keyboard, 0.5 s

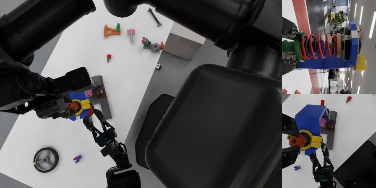R -233 575 63, 0 100 1, 38 1 -92, 22. L -231 771 60, -61 2 80, 80 0 61, 26. Camera 958, 0 98 18, 100 0 0

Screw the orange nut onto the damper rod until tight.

R> x22 L> a5 f1 w1 x26
